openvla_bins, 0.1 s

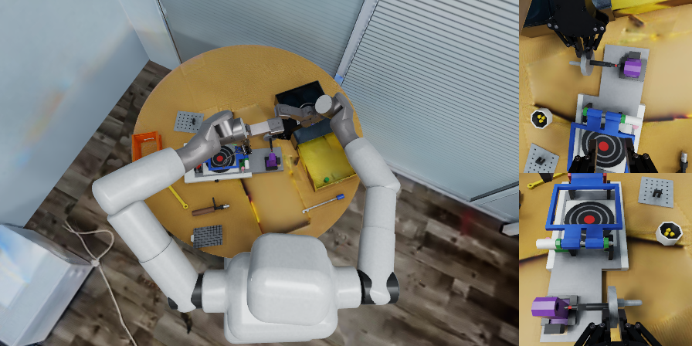R 60 -154 1220, -70 29 65, -10 -94 32, 10. L -42 -100 1092, 17 8 98, 26 96 -13, 33. Camera 1227, 0 -31 -95

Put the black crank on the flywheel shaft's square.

128 128 128 128 128 128 0 128 128 128 128 128 128 122
